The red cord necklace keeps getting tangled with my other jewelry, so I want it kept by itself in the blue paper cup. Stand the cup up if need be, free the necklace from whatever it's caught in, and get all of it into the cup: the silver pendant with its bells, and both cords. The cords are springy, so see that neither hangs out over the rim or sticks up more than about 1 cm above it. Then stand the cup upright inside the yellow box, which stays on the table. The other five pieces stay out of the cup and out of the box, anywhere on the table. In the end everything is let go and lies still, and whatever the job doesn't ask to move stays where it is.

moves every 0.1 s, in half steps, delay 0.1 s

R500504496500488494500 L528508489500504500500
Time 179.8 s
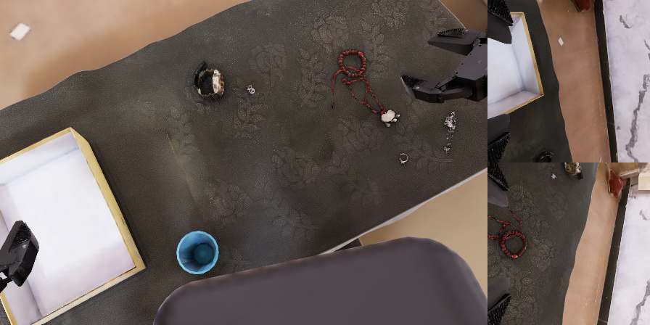C577 R580691350439560552565499576083e609643234 L410658265488558580599498516082e471647161

R500506494500474489500 L553518477500508500500
R502514488499458480500 L581530466500510500500
R504520484499448474500 L594536460500512500500
R503524482500440472500 L600540456499512497500e584422401
R503524482500438472500 L596544455499512497500e562406395
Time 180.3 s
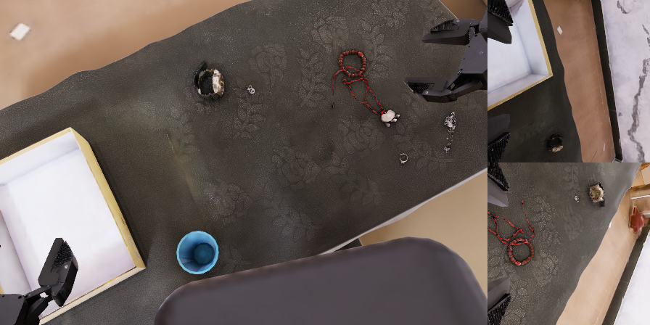C577 R579693347435570529531490595083e618638243 L427664259494556582600500508082e485638150

R504522484500438472500 L596550455498514499500
R504522484498438471500 L593558458497512497500
R504522484500440472500 L587566460497510497500e520412435
R503522486502438473500 L582570462499510497500e498422442
R504522484503438474500 L580576462497510497500
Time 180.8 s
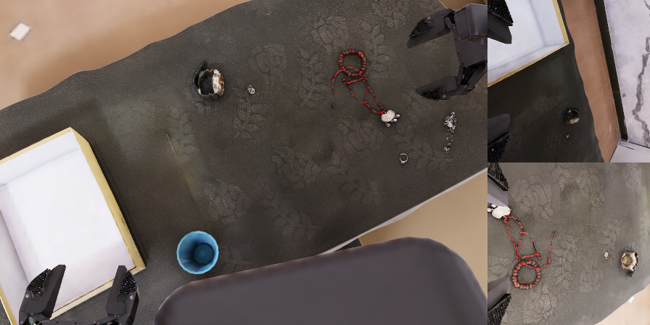C577 R581699342450586493468489594083e624627263 L449678250502556583600501497082e493618131

R503520486505436476500 L573578465497510497500
R502522484506436479500 L569576470499510497500e467472475
R503522486508436479500 L566578471499508497500e450480473
R503522486511436483500 L569578468499510497500
R502522488512434485500e480482548 L569578470499510497500
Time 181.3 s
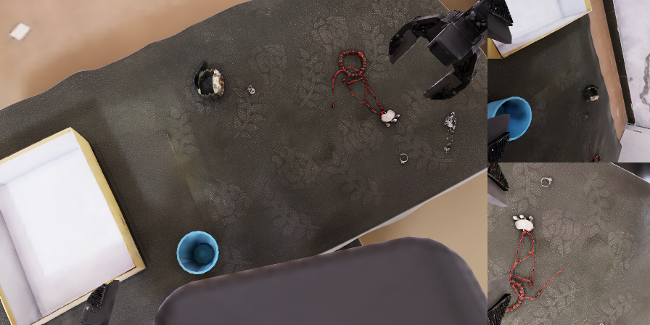C577 R582704339473594479424493565083e622623277 L463694244508556583600500490082e488612126

R502522488514434490500e480484542 L565576473498508499500e459510495
R502522488514434492500 L562572476500508500500e446516497
R502522488515436495473 L554558480501510498500
R498522489516436497473 L542548484500506500500
R499522487517434500477 L519524494e470510501
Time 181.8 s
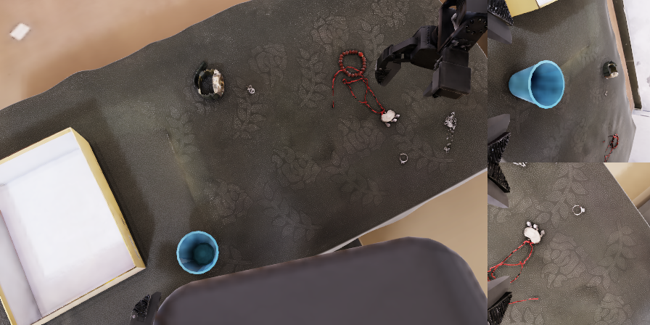C577 R583711335494598484400494504064e618621285 L477710238512556582599501485082e480614125

R494522487517434500487 L509508499e463502497
R493518489517434500500
R492518488516434502500e522480498 L504498501
R492516486515442501500e537462499
R499514485513446499500 Le481500499
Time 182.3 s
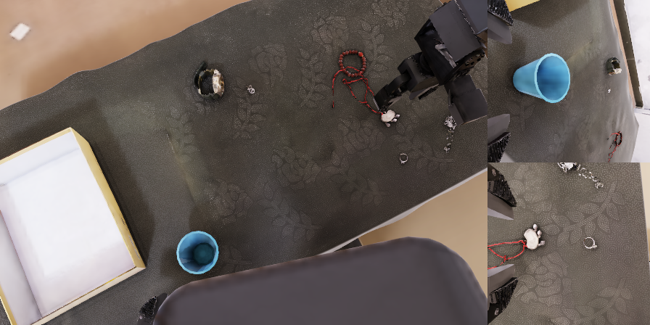C577 R583716334499600497413498452057e619619285 L477711238513556582599501484082e477614125

R494516481507460498500 Le479500499
R497510486504474500500
R496506492502488501500e511478506
R501502496e506484507
hold
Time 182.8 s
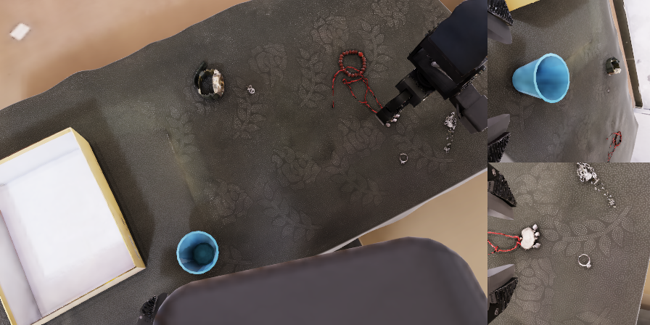C577 R583717331500600500421500438057e623613285 L477711238513556582599500484082e475614125

hold
hold
hold
hold
R502518501501502498491 L501514520
R504536501501506498491 L505528538
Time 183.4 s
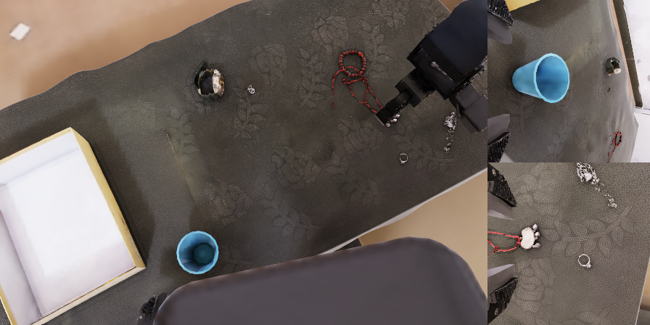C577 R583718332501600500421501439055e623614285 L477712239513556582599500484082e475617126

R503550497500508500493 L506538553
R507554498499508502500 L509542557
R508550495498506499500e489510502 L509540557e487554540
R507542492498506499500e490508505 L508536552e483548541
R503520499 L507530545
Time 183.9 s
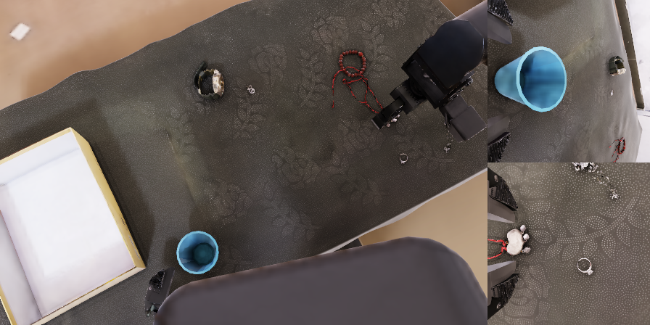C577 R584730332500600500418501443049e620617285 L479721252513556582599501484082e475628134

R501508498 L506528541
L506524534
L508522531
L504512517e484514515
L502506505e481506506
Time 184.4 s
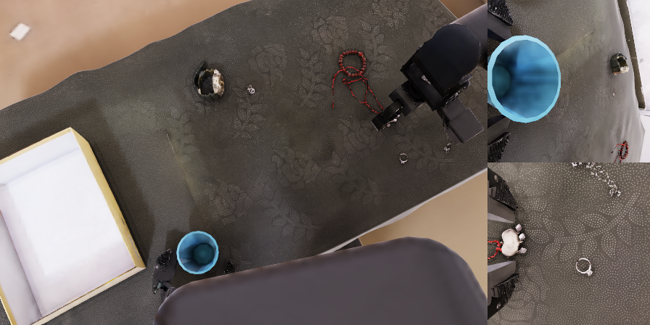C577 R584731332500600500417500444049e620618285 L480726260512556582599500485082e474634141

hold
hold
hold
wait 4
R499504502
R499508504
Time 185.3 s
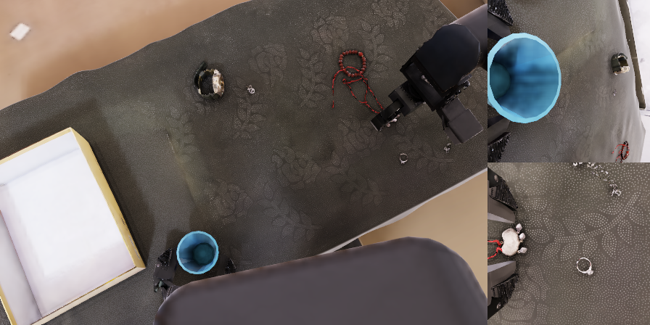C577 R584731332500600500417500444049e619618285 L480727260513556582599500484082e471635141

R496508505
R496506505 Le483500500
R496506505 Le481500499
R496508505
R495508507
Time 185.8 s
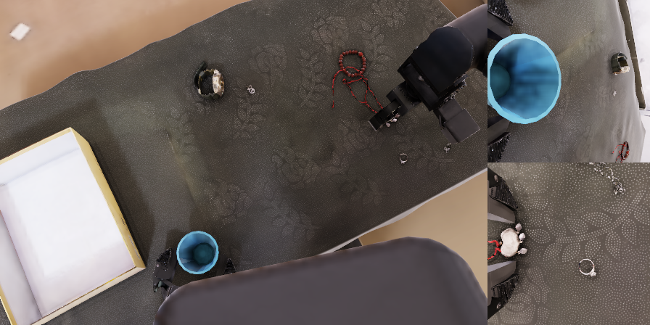C577 R584733333500600500417500444049e618619285 L480727260513556582599501484082e470635141

R500500500
R500500500
hold
hold
R501496498500500500471 L499500502500500500470
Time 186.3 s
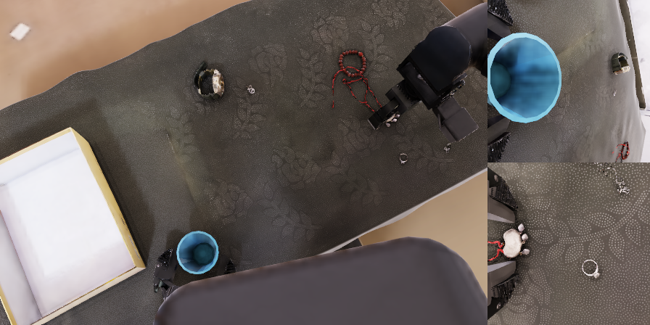C577 R583733334500600500417500444047e618619286 L481727259513556582599500484081e470635141

R501492496500500500471 L499500502500500500470
R502494494500500500476 L500498500500500500473
R501498492498500499485 L500500500500500500484
R501498498500500500485 L500500500500500500489
R500498500500500500485 L500500500500500500489
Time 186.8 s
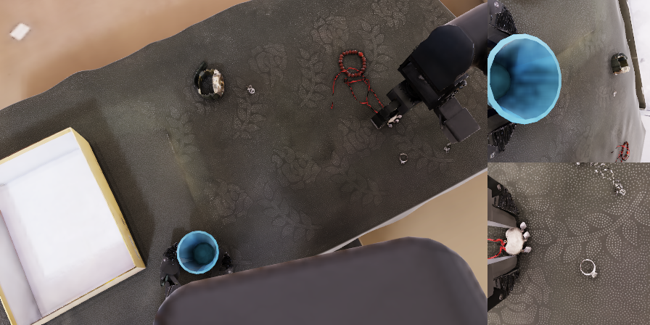C577 R584732333501600500417501444035e618619285 L480727260513556582599501484064e469635141

L500500500500500500489
hold
hold
hold
hold
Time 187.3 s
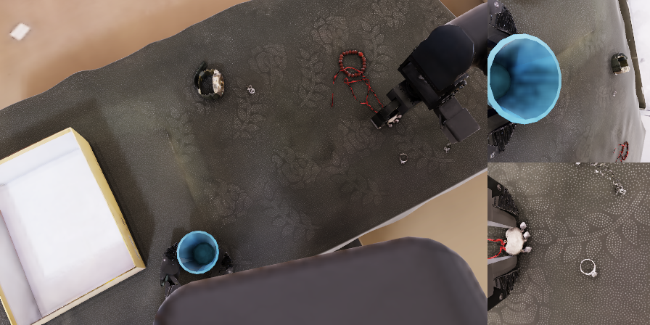C577 R584732333501600500417501444035e619618285 L480727260513556582599501484064e469635141

hold
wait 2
R500474500
R500446500
R501424503
R498418499
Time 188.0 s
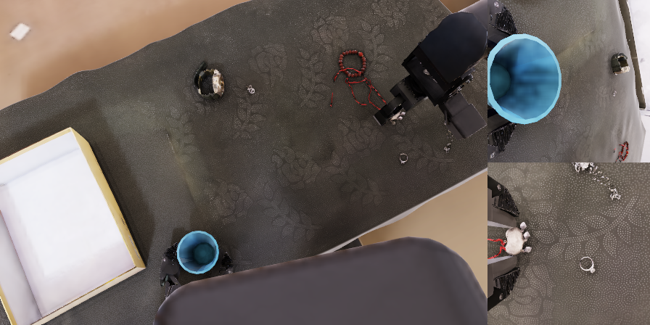C577 R584721333501600500417500444035e621614287 L480727260513556582599501484064e469635141

R494408498494504498490
R493402495491506497490e506458524
R485390499487512495490e495456537
R491384495483516489490
R485380490479518488490
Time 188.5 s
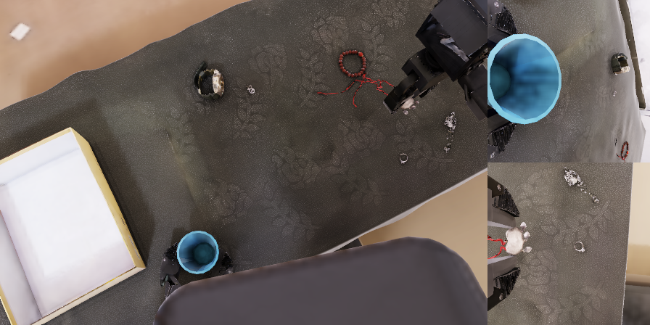C577 R580697329503599489413497451035e623605291 L480727260513556582599501484064e469635141

R489374489476520485490
R484370481474522484490e492438533
R479366475472524483490e497438525
R465374461471524485490e500446517
R450388450471522487490
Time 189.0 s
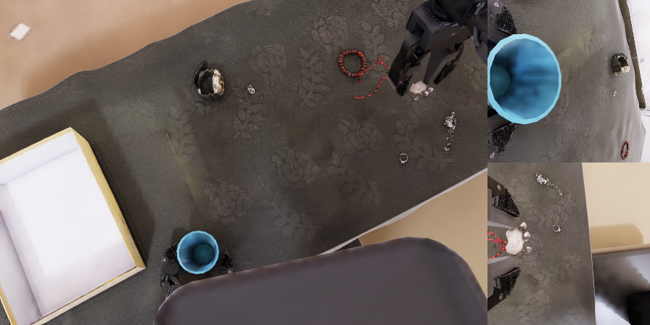C577 R572665321509593463404497471035e621593297 L480727260513556582599501484064e469635141

R435418435473520492490
R426438430477520494490
R417460420478518496490
R409474417479516499490
R406486414478514501490
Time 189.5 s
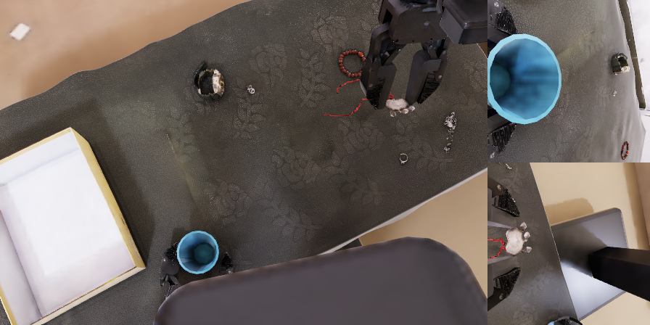C577 R554652305504583445401497488035e620588299 L480727260513556582599501484064e469635141

R406490414480514501490
R409492413480516501490
R409492411480516501490
R411494412481514499490
R409494413479514499490
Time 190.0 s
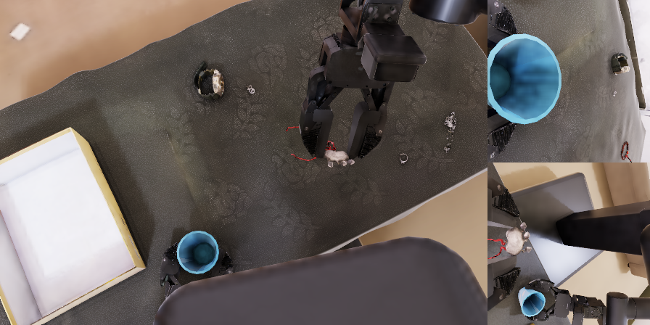C577 R530650283494573432400495504035e614591303 L480727260513556582599501484064e469635141

R409494413478516501490
R411494413480516501490
R411494412481514499490
R411492412481514499490
R411494412481516499490
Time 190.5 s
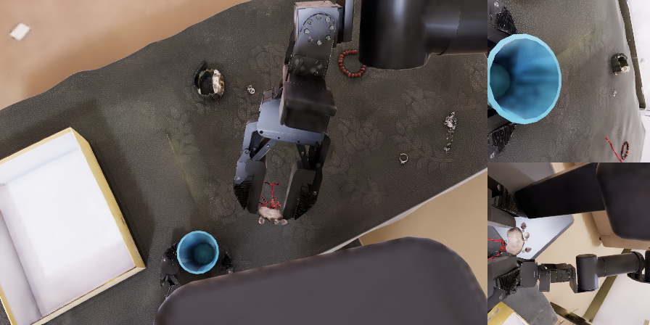C577 R503647260480558421402496521035e601599308 L480727260513556582599501484064e469635141

R411494413481516499490
R421494419481512499490e442552502
R428496429483512500490e446554495
R440496444485512501490
R453496455489508500490
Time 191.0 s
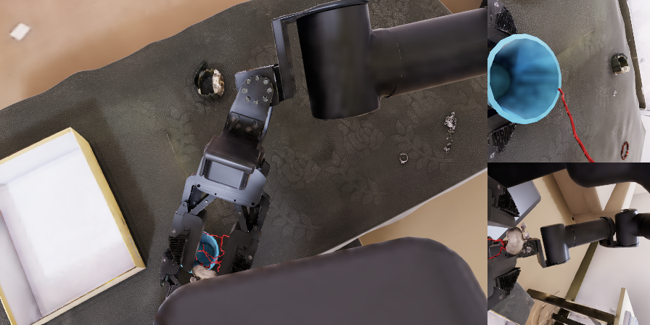C577 R486646243471547416405499532035e590607309 L480727260513556582599501484064e469635141

R477500476496504500490
R492502493
hold
hold
hold
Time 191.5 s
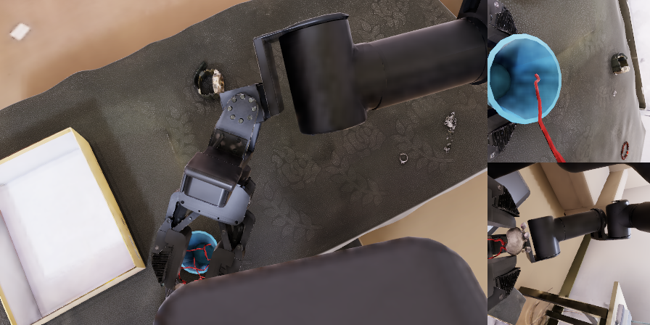C577 R483645240470545416406500533035e587609309 L480727260513556582599501484064e469635141

hold
hold
hold
hold
hold
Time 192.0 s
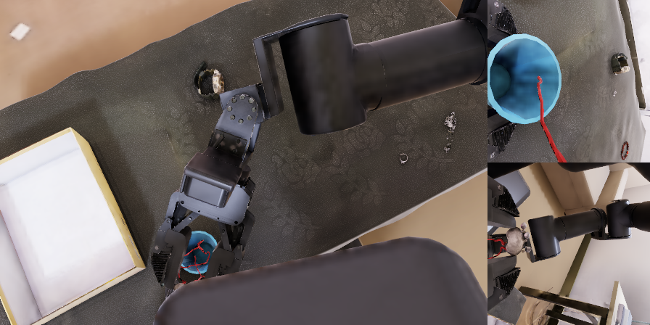C577 R483645240470545416406500534035e587609309 L480727260513556582599501484064e469635141

hold
hold
hold
hold
hold
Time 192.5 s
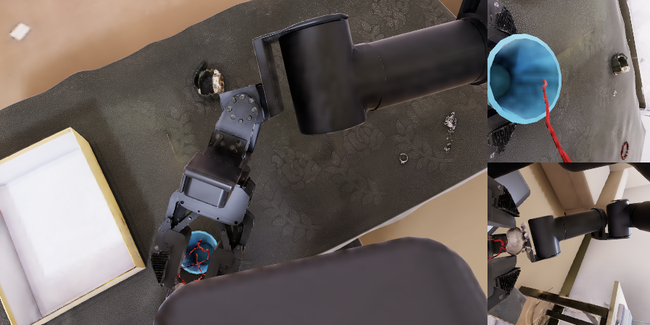C577 R483645240470545416406500534035e587609309 L480727260513556582599501484064e469635141

hold
hold
hold
hold
hold
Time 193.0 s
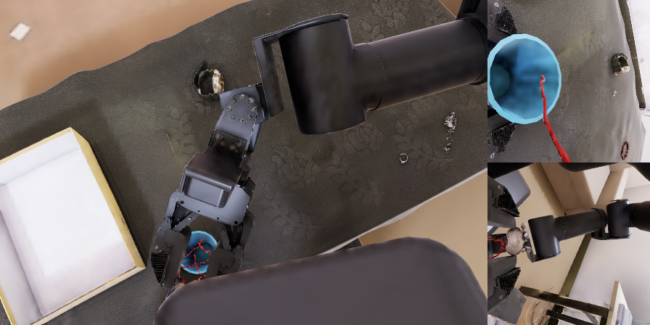C577 R483645240470545416406500534035e587609309 L480727260513556582599501484064e469635141

hold
hold
hold
hold
hold
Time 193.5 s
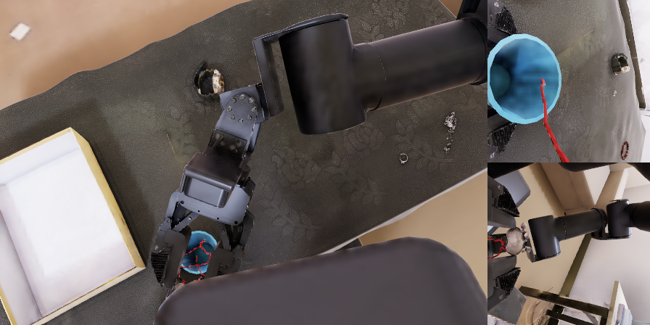C577 R483645240470545416406500534035e587610308 L480727260513556582599501484064e469635141

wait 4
R497524501
R495548502
R495568502
R493572502
R490574503
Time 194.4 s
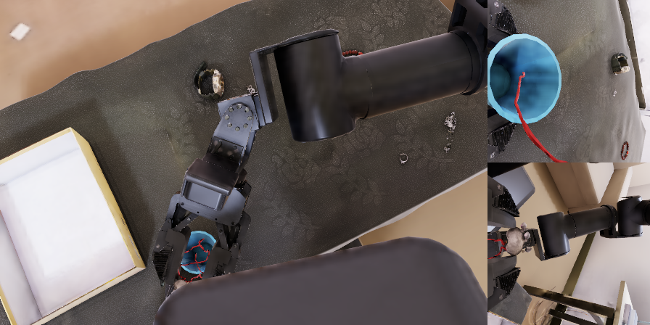C577 R481657241470546416406499534035e585615306 L480727260513556582599501484064e469635141

R488572504
R485574507e479544475
R485574507e478546473
R486572510
R488570515501500498490
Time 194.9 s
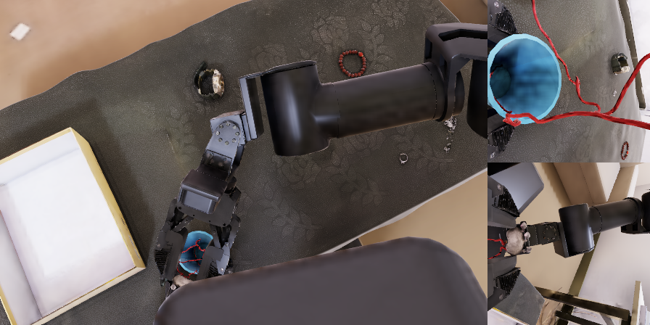C577 R477676243470545416406499533035e580623301 L480727260513556582599501484064e469635141

R495574519506500496490
R499572521508500496490
R505574521513500494490
R506572524521502491490e491512490
R508568524532502488490e494504498
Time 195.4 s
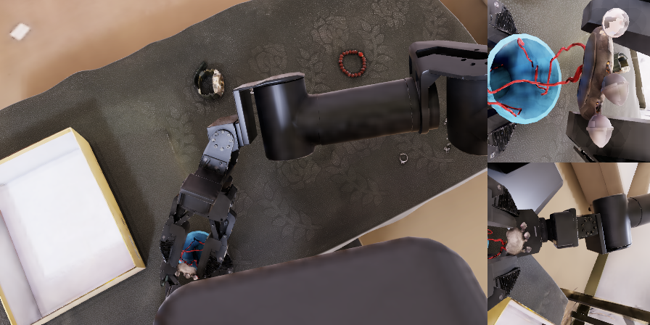C577 R478697249473559424406500534035e575627299 L480727260513556582599501484064e469635141

R509562522539500487490
R506542513542498486490
R504528508542498486490
R501510498531496490490
R501504496522498493490
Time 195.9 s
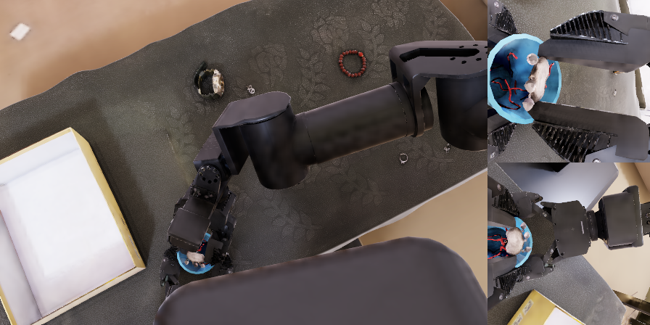C577 R479707253481582446406500534035e572626300 L480727260513556582599501484064e469635141

R500500500510500497490
hold
hold
hold
hold
